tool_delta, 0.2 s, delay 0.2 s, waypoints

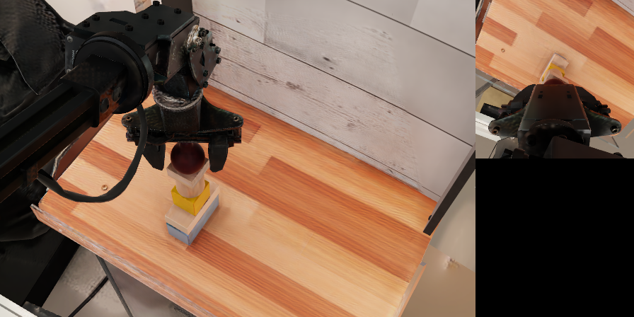R -46 489 290, 1 100 0, 100 -1 -2, 46. Camera 631, 0 86 50, 100 0 0

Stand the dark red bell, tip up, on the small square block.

R491495456500500500506
